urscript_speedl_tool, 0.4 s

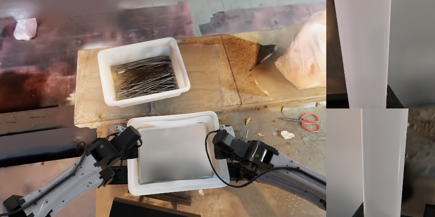R 236 773 83, -15 96 21, 99 13 10, 13. L -140 770 71, 17 98 10, 98 -18 8, 12. Camera 856, -1 94 33, 100 1 0

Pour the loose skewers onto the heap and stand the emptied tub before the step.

speedl(in_tool([-0.006, 0.014, 0.083, 0.00, 0.01, 0.00]), a=5) # right
rq_move(255) # right
speedl(in_tool([0.005, -0.015, 0.085, 0.00, 0.01, 0.00]), a=5) # left
rq_move(255) # left
